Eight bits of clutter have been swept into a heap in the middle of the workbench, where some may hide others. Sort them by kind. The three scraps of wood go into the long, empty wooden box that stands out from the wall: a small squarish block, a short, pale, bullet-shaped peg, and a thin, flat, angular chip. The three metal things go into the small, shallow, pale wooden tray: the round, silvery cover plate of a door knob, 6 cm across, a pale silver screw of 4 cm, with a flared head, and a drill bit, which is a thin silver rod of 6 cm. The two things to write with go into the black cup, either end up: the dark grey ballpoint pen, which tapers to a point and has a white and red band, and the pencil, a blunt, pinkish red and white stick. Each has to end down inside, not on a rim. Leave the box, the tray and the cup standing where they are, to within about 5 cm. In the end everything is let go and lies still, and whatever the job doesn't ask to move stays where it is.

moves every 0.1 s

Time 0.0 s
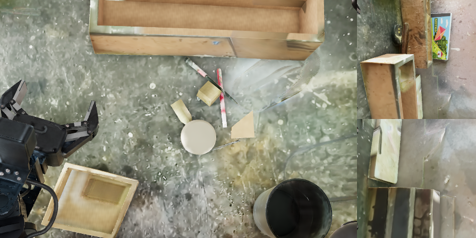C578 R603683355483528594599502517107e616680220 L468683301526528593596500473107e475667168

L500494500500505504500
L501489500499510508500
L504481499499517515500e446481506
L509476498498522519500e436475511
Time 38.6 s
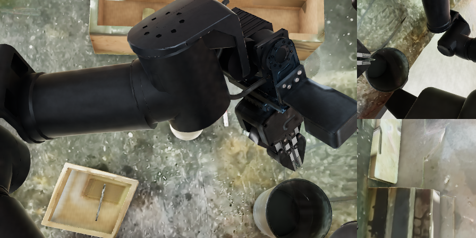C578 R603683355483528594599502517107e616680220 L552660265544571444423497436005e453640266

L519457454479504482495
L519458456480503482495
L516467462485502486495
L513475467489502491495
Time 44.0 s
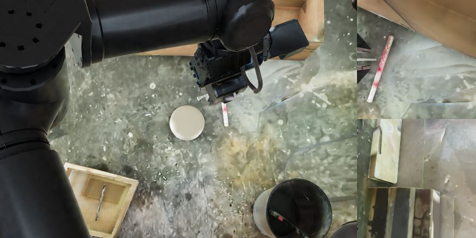C578 R603683355483528594599502517107e616680220 L528703304500600500539500408018e470618282

L500506499
L500507498
L500508497e501488502
L500508498e502485503
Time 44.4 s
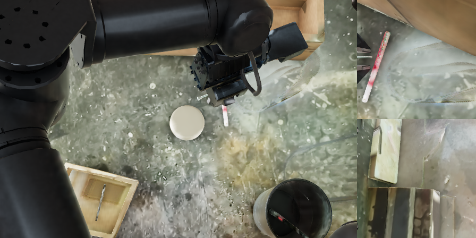C578 R603683355483528594599502517107e616680220 L529706303501600500539499408018e470617282

L496505501
L498505501
L500506500
L500507499e503493501
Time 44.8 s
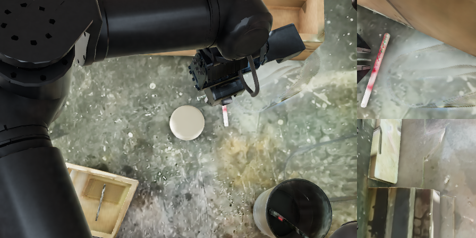C578 R603683355483528594599502517107e616680220 L528708304500600501539501408018e471615282

L500508498e503492502
L498505501
L500500500
hold
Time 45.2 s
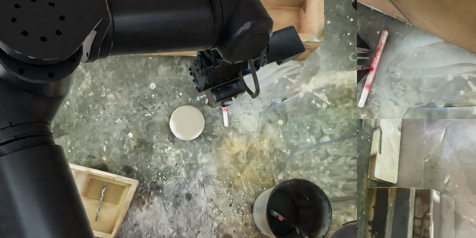C578 R603683355483528594599502517107e616680220 L529709303500600501539500408018e472613283

hold
hold
L500501501500500500482
L500501501500500500482
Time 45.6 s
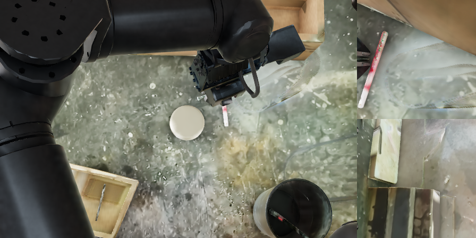C578 R603683355483528594599502517107e616680220 L529709304500600501539501408006e472613283

L500501499500500500491
L500500498500500500495
L500500499499500500495
L500501500499500500495
